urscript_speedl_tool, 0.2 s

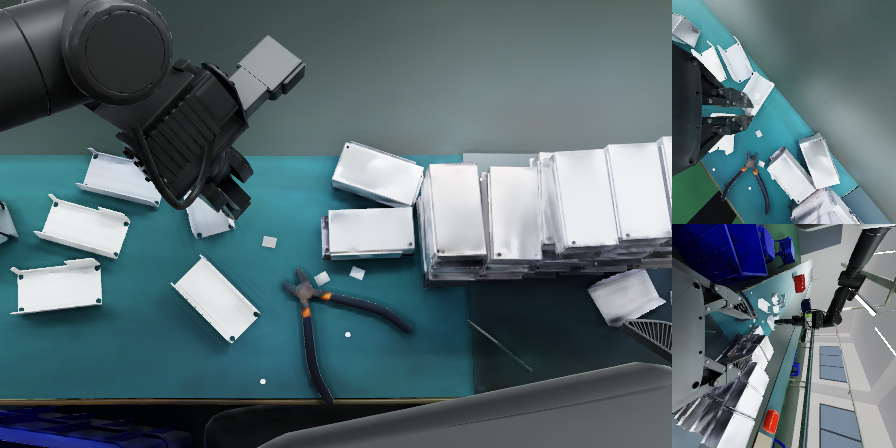R 246 644 27, -75 26 60, 63 0 78, 69. L -126 769 204, 0 100 -1, 77 0 -64, 15. Camera 836, 0 97 22, 100 0 0

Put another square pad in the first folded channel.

speedl(in_tool([0.000, 0.000, 0.000, 0.00, 0.00, 0.00]), a=5) # right
rq_move(90) # right
speedl(in_tool([-0.045, -0.119, 0.000, 0.00, 0.03, -0.44]), a=5) # left
rq_move(255) # left
